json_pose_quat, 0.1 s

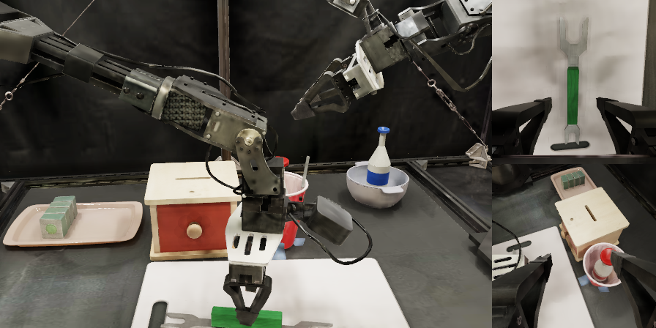R 72 -85 259, 32 78 -54, 92 -38 -1, 62. L -76 9 51, 0 -3 -100, -97 22 0, 57. Camera -585 74 441, 92 -11 -37, -12 -99 0
{"right": {"position": [0.072, -0.085, 0.259], "rotation": [0.272, -0.731, -0.484, -0.397], "gripper": 0.062}, "left": {"position": [-0.076, 0.009, 0.051], "rotation": [0.010, 0.623, -0.782, 0.009], "gripper": 0.057}}

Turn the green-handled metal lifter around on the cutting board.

{"left": {"position": [-0.074, 0.013, 0.027], "rotation": [0.000, 0.623, -0.782, -0.003], "gripper": 0.056}}
